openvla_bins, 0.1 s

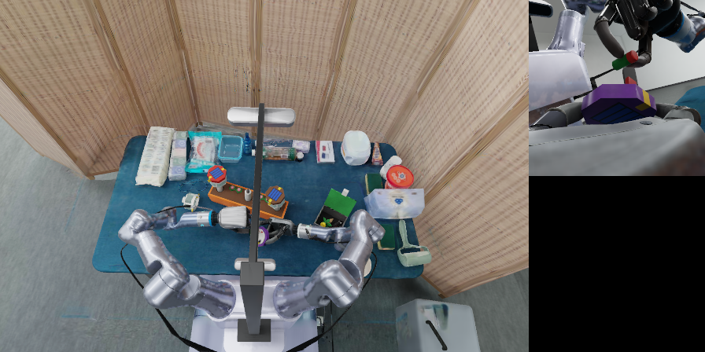R -10 239 1259, -78 28 -56, -62 -45 64, 73, tips -16 85 134, -22 149 134, -28 82 85, -45 82 78, -63 85 72. L -50 209 1214, 59 61 53, 79 -30 -54, 13, tips -6 95 114, 14 113 144, 16 84 79, 34 89 74, 51 88 66. Camera 1331, 3 -52 -85

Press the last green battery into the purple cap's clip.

128 126 126 119 129 133 68 128 128 128 128 128 128 128 128 128 128 128 128 128 128 128 128 128 128 128 128 128 0 128 128 128 128 128 128 128 128 128 128 128 128 128 128 128
